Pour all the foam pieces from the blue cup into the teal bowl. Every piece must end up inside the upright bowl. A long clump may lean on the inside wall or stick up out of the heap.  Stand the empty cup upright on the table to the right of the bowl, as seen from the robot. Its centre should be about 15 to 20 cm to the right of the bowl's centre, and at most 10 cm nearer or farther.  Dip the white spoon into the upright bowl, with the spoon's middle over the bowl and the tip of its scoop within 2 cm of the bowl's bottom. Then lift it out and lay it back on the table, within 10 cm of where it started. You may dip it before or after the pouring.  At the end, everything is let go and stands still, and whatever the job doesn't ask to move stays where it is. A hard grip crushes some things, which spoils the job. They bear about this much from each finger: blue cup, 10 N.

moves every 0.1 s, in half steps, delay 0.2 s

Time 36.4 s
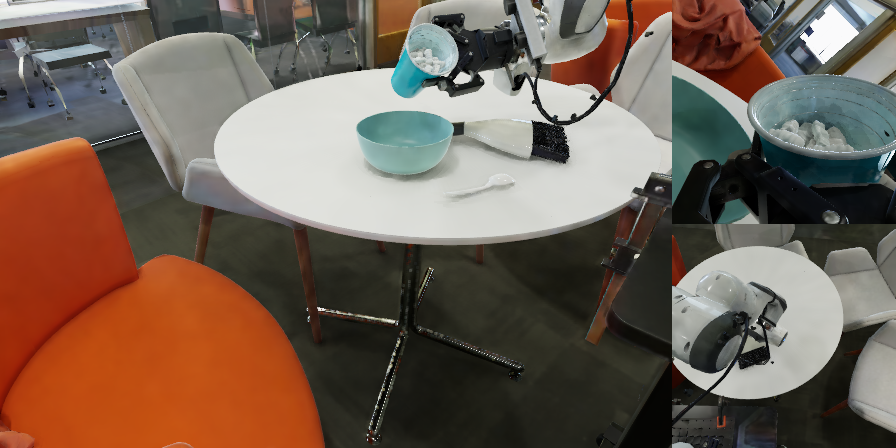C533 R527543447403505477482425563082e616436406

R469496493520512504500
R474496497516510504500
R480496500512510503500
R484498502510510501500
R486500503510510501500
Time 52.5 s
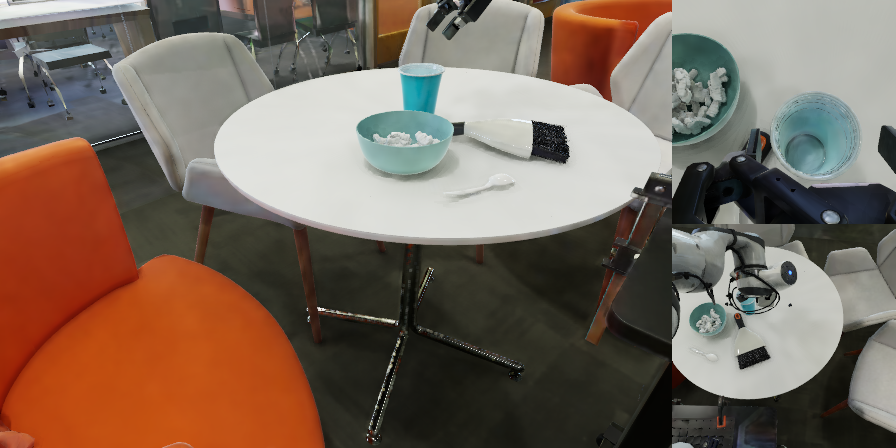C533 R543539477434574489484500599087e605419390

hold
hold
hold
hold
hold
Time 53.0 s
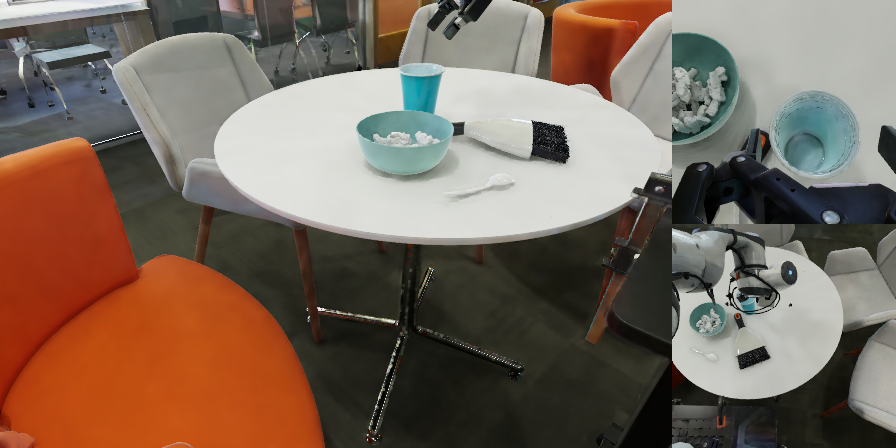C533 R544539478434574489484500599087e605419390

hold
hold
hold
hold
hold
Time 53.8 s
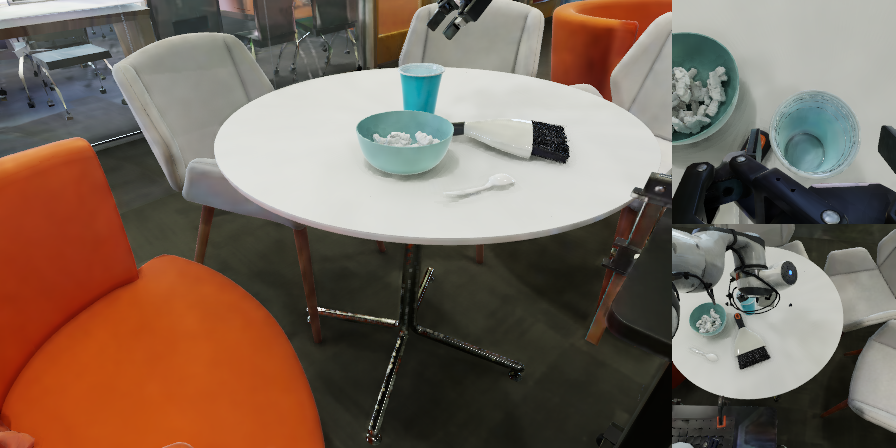C533 R544539478434574489484500599087e605419390

done
